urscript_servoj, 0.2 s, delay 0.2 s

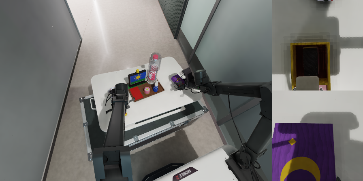R joints 2 113 64 10 -4 -3, 518 -269 46, 76 10 -64, 13 -99 0, 53. L joints -18 120 96 -44 -11 -22, 476 181 58, 39 5 -92, 12 -99 0, 18. Camera 142 209 709, 52 -20 -83, -37 -93 0
servoj([0.0350, 1.9660, 1.1250, 0.1776, -0.0636, -0.0577]) # right
rq_move(100) # right
servoj([-0.3175, 2.0857, 1.6758, -0.7598, -0.1833, -0.3912]) # left
rq_move(202) # left

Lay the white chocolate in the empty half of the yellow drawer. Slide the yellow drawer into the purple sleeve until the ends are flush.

servoj([0.0351, 1.9649, 1.1193, 0.1843, -0.0634, -0.0576]) # right
rq_move(219) # right
servoj([-0.3311, 2.0544, 1.6055, -0.7405, -0.1794, -0.4120]) # left
rq_move(255) # left
